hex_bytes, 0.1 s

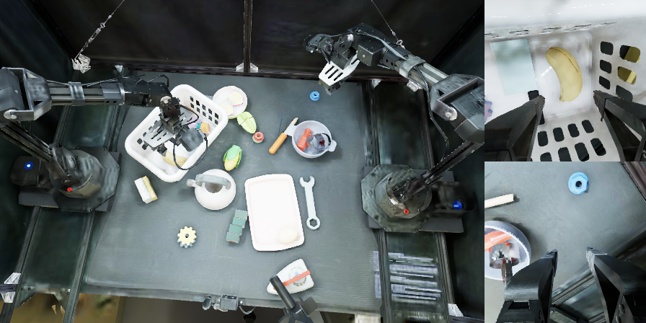R 279 811 536, 0 100 0, 72 0 69, 31. L -208 861 361, -7 97 -25, -60 -24 -76, 52. Camera 942, 0 94 34, 100 0 0

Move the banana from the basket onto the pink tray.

80C80D80B80080080078B7F98038167FA7FC7F7264
